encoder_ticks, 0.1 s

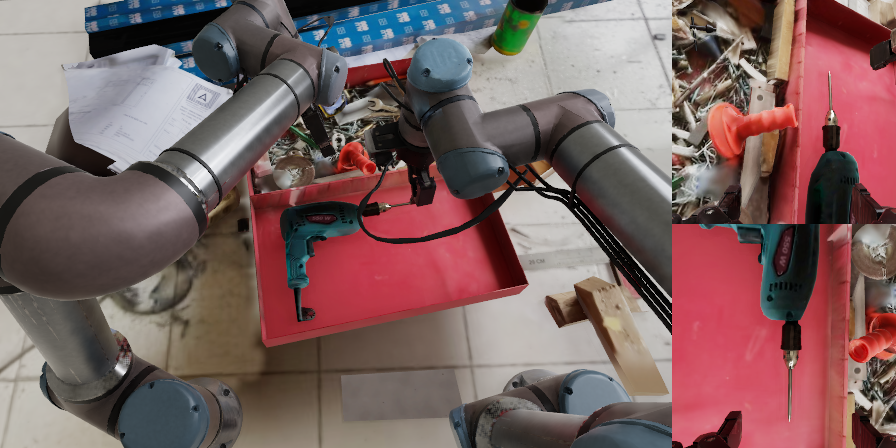R joints 104 -93 113 -111 -90 95, 403 -81 184, 1 -1 -100, 98 18 1, 87. L joints 64 -69 91 -97 -120 231, 496 76 164, -42 -33 -84, -84 -20 50, 87. Camera 3 56 944, 38 0 -92, -2 -100 -1
3234,995,3337,782,1021,3127,87,2772,1263,3083,945,687,4677,87

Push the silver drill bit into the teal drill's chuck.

done
